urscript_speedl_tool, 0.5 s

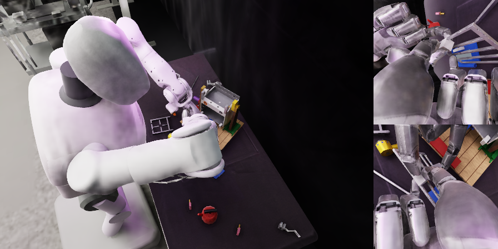R 5 952 563, -9 64 76, 59 -58 56, 15, tips -47 -82 193, -45 -106 194, -27 -77 96, -7 -80 91, 11 -88 81. L 11 945 579, -19 47 -86, 69 69 23, 31, tips -49 75 194, -48 114 194, -27 77 97, -6 80 92, 12 87 83. Camera 1063, -1 83 56, 100 1 0

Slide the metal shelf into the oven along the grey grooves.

speedl(in_tool([0.000, 0.000, 0.000, 0.00, 0.00, 0.00]), a=5) # right
rq_move(242) # right
set_thumb([0.000, 0.000, 0.000]) # right
set_index([0.000, 0.000, 0.000]) # right
set_middle([0.000, 0.000, 0.000]) # right
set_ring([0.000, 0.000, 0.000]) # right
set_little([0.000, 0.000, 0.000]) # right
speedl(in_tool([0.001, -0.001, -0.041, -0.01, 0.00, 0.00]), a=5) # left
rq_move(165) # left
set_thumb([0.000, 0.000, 0.000]) # left
set_index([0.000, 0.000, 0.000]) # left
set_middle([0.000, 0.000, 0.000]) # left
set_ring([0.000, 0.000, 0.000]) # left
set_little([0.000, 0.000, 0.000]) # left
